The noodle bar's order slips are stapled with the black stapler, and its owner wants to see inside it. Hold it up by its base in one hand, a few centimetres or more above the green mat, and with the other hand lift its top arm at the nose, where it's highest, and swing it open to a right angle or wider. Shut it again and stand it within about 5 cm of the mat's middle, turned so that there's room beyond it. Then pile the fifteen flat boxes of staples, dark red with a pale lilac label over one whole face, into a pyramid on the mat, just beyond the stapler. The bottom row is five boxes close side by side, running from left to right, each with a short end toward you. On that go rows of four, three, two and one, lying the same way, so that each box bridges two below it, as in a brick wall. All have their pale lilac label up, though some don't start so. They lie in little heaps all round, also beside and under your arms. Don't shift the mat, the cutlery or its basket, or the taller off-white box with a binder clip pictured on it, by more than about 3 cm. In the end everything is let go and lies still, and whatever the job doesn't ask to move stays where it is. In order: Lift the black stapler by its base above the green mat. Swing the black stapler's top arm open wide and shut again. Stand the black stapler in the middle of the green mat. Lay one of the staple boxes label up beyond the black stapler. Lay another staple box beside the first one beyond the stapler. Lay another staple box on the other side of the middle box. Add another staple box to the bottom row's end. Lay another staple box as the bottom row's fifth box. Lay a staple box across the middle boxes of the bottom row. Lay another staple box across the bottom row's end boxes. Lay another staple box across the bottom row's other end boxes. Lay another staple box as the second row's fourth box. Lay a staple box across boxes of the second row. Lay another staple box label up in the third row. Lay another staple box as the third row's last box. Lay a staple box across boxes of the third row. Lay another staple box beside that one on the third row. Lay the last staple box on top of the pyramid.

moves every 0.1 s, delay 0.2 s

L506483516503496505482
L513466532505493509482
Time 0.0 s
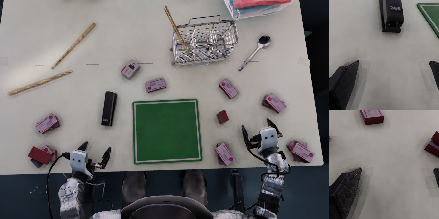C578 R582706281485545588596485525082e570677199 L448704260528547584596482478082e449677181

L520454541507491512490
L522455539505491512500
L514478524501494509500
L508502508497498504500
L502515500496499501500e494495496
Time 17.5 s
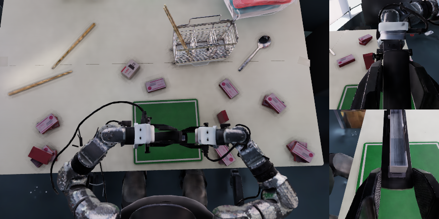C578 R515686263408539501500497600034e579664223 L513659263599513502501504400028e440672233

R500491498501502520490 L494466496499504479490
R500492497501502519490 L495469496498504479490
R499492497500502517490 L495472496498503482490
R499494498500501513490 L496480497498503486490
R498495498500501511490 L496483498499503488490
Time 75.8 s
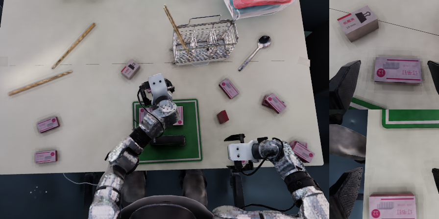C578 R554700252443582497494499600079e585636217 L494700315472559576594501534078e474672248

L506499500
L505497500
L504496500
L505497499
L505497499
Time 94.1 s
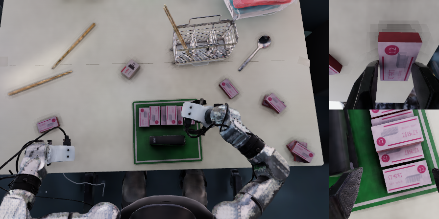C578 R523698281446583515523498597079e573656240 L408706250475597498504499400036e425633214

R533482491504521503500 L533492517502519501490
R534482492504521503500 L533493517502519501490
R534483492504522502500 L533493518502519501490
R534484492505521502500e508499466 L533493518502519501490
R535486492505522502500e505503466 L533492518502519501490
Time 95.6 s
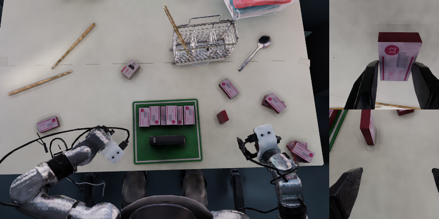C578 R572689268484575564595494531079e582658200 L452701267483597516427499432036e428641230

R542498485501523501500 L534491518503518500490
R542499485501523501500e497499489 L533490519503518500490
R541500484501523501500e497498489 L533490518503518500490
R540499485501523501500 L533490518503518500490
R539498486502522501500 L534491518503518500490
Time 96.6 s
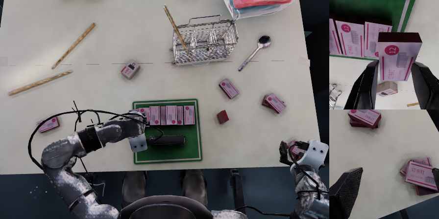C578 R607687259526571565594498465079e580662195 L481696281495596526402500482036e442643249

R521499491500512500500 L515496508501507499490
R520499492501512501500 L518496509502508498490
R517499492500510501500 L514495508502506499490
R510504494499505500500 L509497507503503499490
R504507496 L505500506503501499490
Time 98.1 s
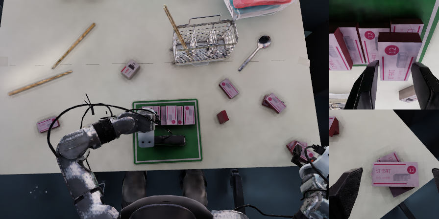C578 R619693255540571558583499444079e579663194 L489701283498597525400499497036e449644253

L504495504
L503495504
L503495503
L502497502
L501498501
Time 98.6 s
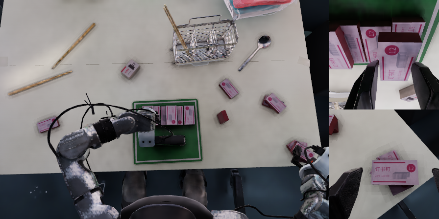C578 R619693254540571558583499444079e579662194 L489700284499597526400499497036e449644253

hold
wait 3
R501513501501500500500 L499505499
R501526502 L498510499
R501530501 L498515499
R502527500 L498519498
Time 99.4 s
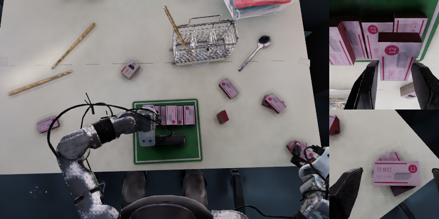C578 R619693255540571559583500444079e579662194 L490699285499596527400500497036e450643254

R501515500 L498516499
R501508499 L498513500
R500503499500500500477 L498508499
R500503499500500500477 L498506498
R500503500500501500486 L498504498
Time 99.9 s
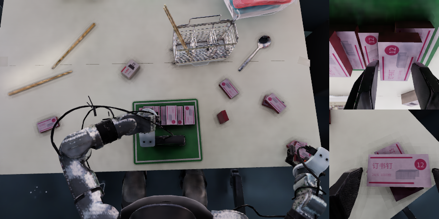C578 R619702255540570559583500444075e577666193 L490705284500596527400501497036e450646254

R501503499500501500489 L498504499
R500503498499500501489 L498504498
R500503498499500501489 L498503499
R499502499 L499502499500499500514
R499502499 L499501499500499500514
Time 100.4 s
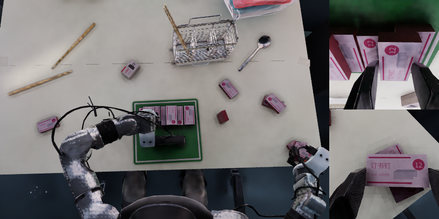C578 R619702256540570560583500444068e577666194 L490706284499596527400500497036e450647254

R499502499 L499501499500500500511
R499502499
R499502499
R499502499
R499502499
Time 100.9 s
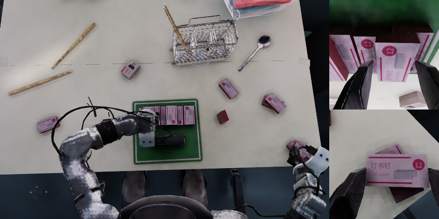C578 R619702256540570560583500444068e577666194 L489706284499596527400500496049e450647253

R499492499
R499483499
R487481504500492500490 L500487500
R475481514503483499490 L500474500
R466484520504476499490 L488476499500498500533
R463486522504475499490 L477487497499496499533
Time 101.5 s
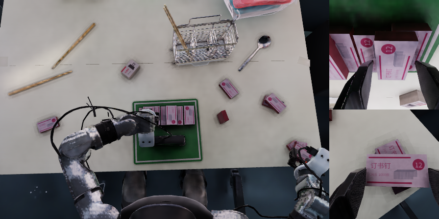C578 R617699254537573558585499448068e578664193 L488704285499596528400500496049e449646253

R463486522504475498490 L467495497499495499521
R463487521503475498490 L467497496499496499500
R464487519503475498490 L467498496499497499500
R464488519503475498490 L466498496499497499500
R463488519503475499490 L466498497499497499500
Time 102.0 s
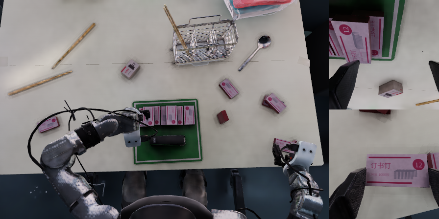C578 R600696260512572568598502481068e579660191 L476699284496596527401499489081e440641247

R463489519503475499490 L467499497499497500500
R463489518503475499490 L465499497500497500500
R462490517503475499490 L464500497500496500500e485500481
R462488518503475499490 L462500497499495500500e487500482
R462489517503475499490 L464498499500496500500
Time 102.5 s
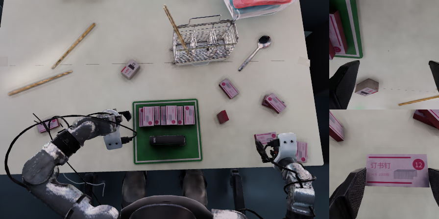C578 R584694266487572568599502517068e582656193 L460698281496596526401500484081e433639239

R462489517503475500490 L463495501501496500500
R462490516503475500490 L462498499500495500500
R462490516503475500490 L461499499499495500500
R463492514502476500490 L461499499499495500500
R463494514502476500490 L460499498499495500500
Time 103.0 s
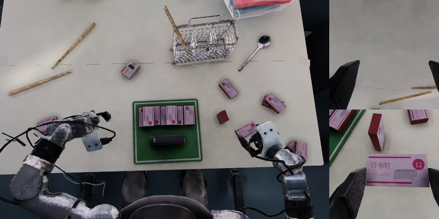C578 R567690271463571560586502552068e584652201 L444697280494596526402500478081e428637232

R463496514501476500490 L459500497499494500500
R464498513501476500490 L458500496499494500500
R464500511500476500490 L458500496499494500500
R465503510499476500490 L458499496499494501500
R464504510499476500490 L457499496499494501500
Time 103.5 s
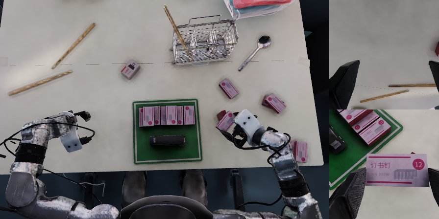C578 R551688277443570544562501579068e585650215 L428696279493597525404501472081e427636229

R466508510500476499490 L457499496499494501500
R466509511500476499490 L457499496499494501500
R467509512501475499490 L456500495499493501500
R468508512501476499490 L456499494499493501500
R480505509502484499490 L467500493499494502500
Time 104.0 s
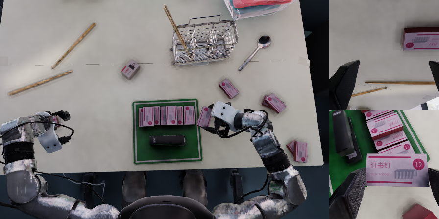C578 R534690281430569519529503596068e580656230 L412696279493597525406502466081e428637231

R483502509503486499490 L475503492498495503500
R483499509503486499490 L484506494499497502500
R478497511504485500490 L486508495498498502500
R486498509503489500490 L487506494499498502500
R491501506503493501490 L490506495499498502500
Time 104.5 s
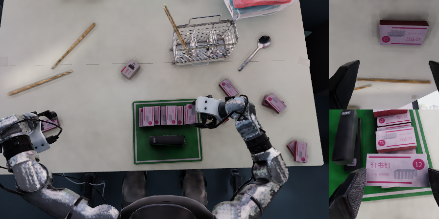C578 R525694284428570502507504600068e573659240 L404696278492596525408502461081e431638236

R494501505504497501490 L492507495499498502500
R495501505504498501490 L494507496
R495501504504498501490 L495507497
R494500504504498501490 L496506498
R495500504504498501490 L496506498
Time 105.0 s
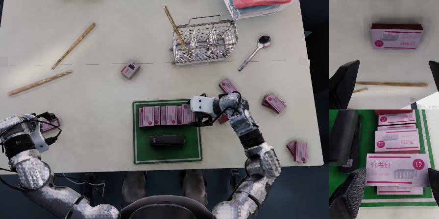C578 R522698284429570496499504600068e569661243 L401699277491597524408501461081e431640237

R494499505504498501490e499496504 L496505498
R495497505504498502490e499495504 L496504497
R496493504503498502490 L496502497
R495490505503498503490 L496501497
R496489506504499502490 L496501497
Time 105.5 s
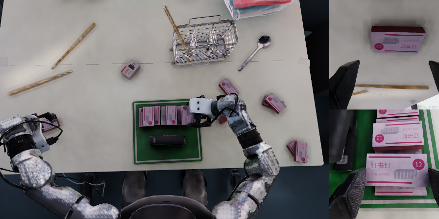C578 R522702284430572496499504600068e568661243 L401700277491597524408501461081e431641237

R495489506504499502490 L496501497
R494489505504498502490 L495501496
R496491504503499502490 L497501497
R498494502 L498501499
R499496502 L499500499
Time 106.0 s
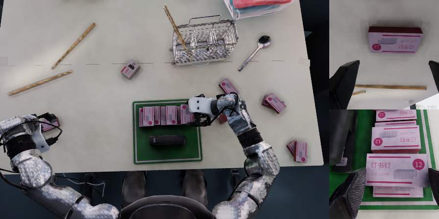C578 R521700285430571497498502600068e568661244 L401701277490597524408500460081e431641237

R500498501
hold
hold
hold
hold
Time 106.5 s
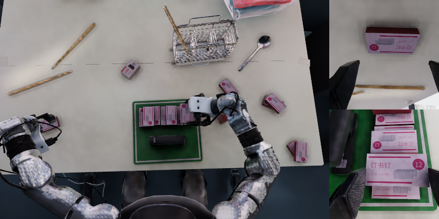C578 R521699286429570498497501600068e568660244 L400701276489597524409500459081e431641237

R500504498500499499490
R501508496501498497490
R500514496501499497490
R499519497
R498517499
R497515499
R500510498
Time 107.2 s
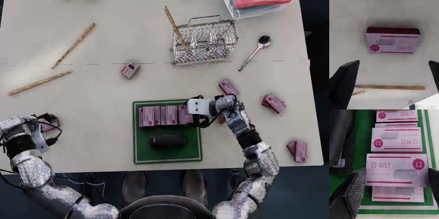C578 R520702285429570498497499600068e568661243 L400701276490597524408500460081e431641237

R500507498
R501505498499499499514
R501504498499499499513
R501504498499499499509
R500504498
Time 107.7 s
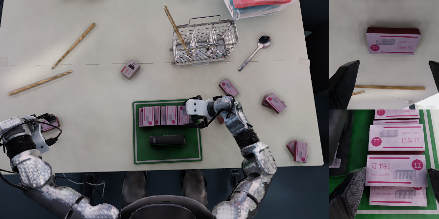C578 R520704285429570498497499600074e567663243 L400701276490597524408500460081e431641237

R500503499
R500502499
hold
hold
R500487500
